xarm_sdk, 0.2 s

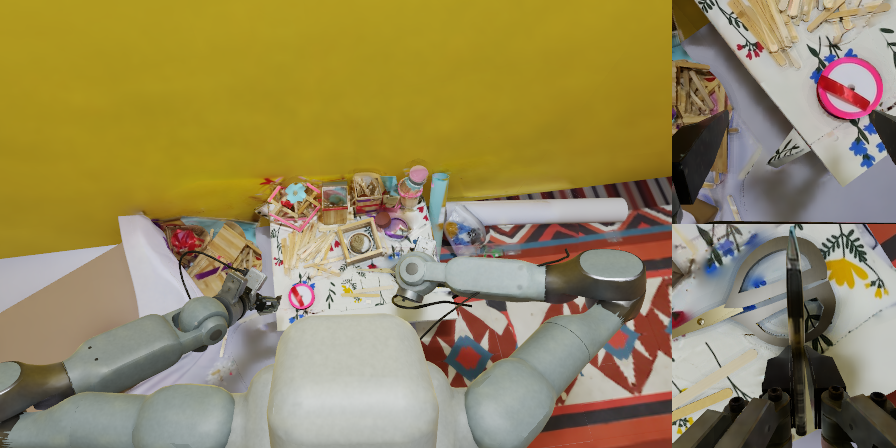R 356 -186 75, 21 -10 -97, -40 -92 1, 9. L 333 201 129, 46 -29 -84, -53 -85 0, 88. Camera 9 9 1287, 40 1 -92, -2 -100 -2
right.set_servo_cartesian([355.7, -186.1, 75.1, 179.5, -13.6, -23.2])
right.set_gripper_position(75)
left.set_servo_cartesian([333.0, 201.1, 128.6, -179.8, -32.7, -32.3])
left.set_gripper_position(741)

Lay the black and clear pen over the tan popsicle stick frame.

right.set_servo_cartesian([383.4, -163.2, 77.8, 179.7, -14.0, -17.9])
right.set_gripper_position(0)
left.set_servo_cartesian([333.0, 201.2, 128.6, -179.8, -32.7, -32.2])
left.set_gripper_position(749)
